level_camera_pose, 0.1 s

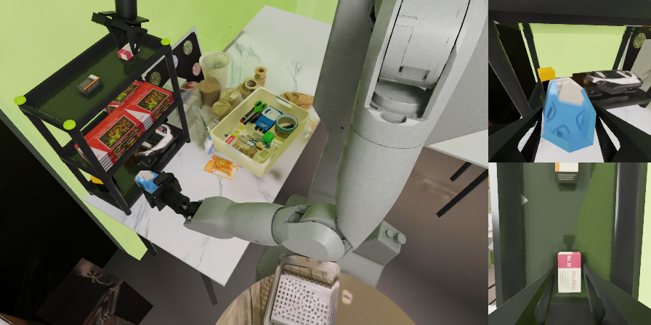R -340 565 808, -17 93 -34, -89 1 46, 45. L -312 907 556, -78 10 62, 62 0 78, 71. Camera 1022, 0 82 58, 100 0 0
R415641452483593466411501546045 L422727389422510562562500578071

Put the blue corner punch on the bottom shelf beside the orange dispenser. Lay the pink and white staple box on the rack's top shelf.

R415636452484593467411501546046 L422727389422510562562500578060
